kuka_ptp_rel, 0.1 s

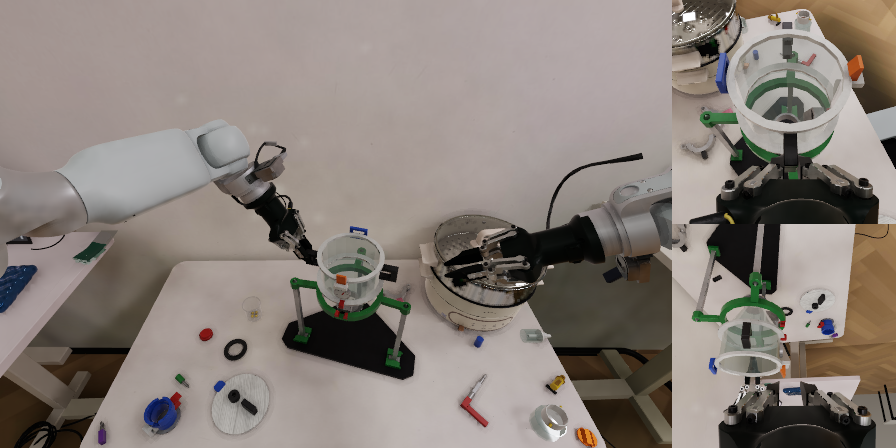R joints 66 12 -95 101 -111 17 60, 446 -185 447, 17 83 -53, -98 21 0, 24. L joints -41 -64 85 -58 -55 4 75, 582 58 323, -13 -51 -85, -97 26 -1, 14. Camera 100 -9 833, 76 2 -65, 2 -100 -1

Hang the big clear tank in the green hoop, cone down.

R: GRIP(24.9)
L: PTP_REL {A1 0.46, A2 -0.07, A3 0.13, A4 0.01, A5 0.07, A6 -0.19, A7 -0.40}
L: GRIP(0.0)
